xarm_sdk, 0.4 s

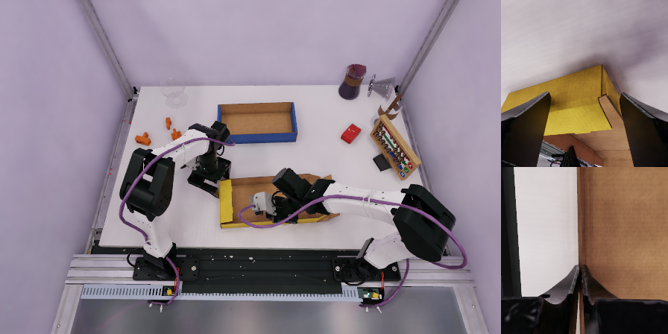R 143 -39 43, -4 56 -83, 100 7 0, 3. L 268 151 41, -7 7 -99, 92 -39 -9, 75. Camera -179 25 966, 49 2 -87, 1 -100 -2
right.set_servo_cartesian([143.2, -39.3, 43.4, 179.9, -34.3, 93.8])
right.set_gripper_position(26)
left.set_servo_cartesian([267.6, 150.7, 40.6, -174.6, -2.0, 67.0])
left.set_gripper_position(750)

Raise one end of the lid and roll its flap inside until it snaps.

right.set_servo_cartesian([158.9, -35.5, 38.4, 177.5, -34.2, 91.8])
right.set_gripper_position(0)
left.set_servo_cartesian([255.2, 146.4, 45.2, -163.8, 4.4, 68.8])
left.set_gripper_position(749)
